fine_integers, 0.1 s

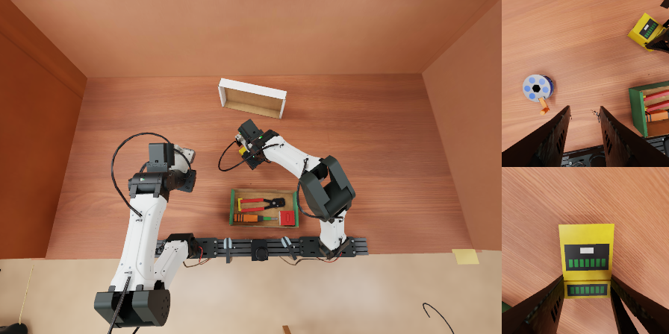R 344 7 25, 16 12 -98, 64 -77 1, 56. L 234 240 150, 33 -8 -94, -25 -97 -1, 41. Camera 39 25 878, 30 0 -95, -1 -100 0
34354,746,2492,-28872,-10393,-2939,5590,23372,23982,14953,30366,-3868,5279,4074

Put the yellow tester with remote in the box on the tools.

34964,1651,7014,-28667,-9990,-3646,1613,23388,23972,14953,30364,-3879,5290,4028
